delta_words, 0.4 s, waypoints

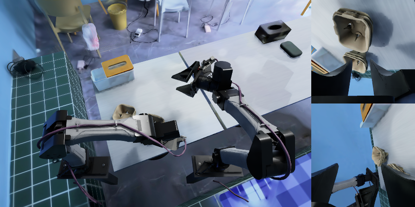R 103 620 455, -79 29 54, 32 95 -3, 86. L -25 726 270, 12 91 39, -28 41 -87, 36. Camera 858, 1 87 49, 100 -1 0

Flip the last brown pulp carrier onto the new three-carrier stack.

R right 0 tipaway 0 open 1 L right 5 up 11 away 1 tipaway 1 ccw 1 tipright 2 open 1
